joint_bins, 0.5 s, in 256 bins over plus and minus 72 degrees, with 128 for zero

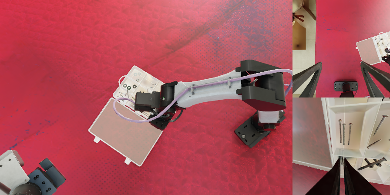R joints 48 115 73 -44 -8 29, 232 -21 21, -6 14 -99, 31 -94 -15, 7. L joints 13 75 90 -79 6 10, 277 353 299, 44 -1 -90, 1 -100 2, 90. Camera 125 126 923, 23 -18 -96, -62 -79 0

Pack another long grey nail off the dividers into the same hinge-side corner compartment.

125 113 135 112 128 143 16 128 128 128 128 128 128 255
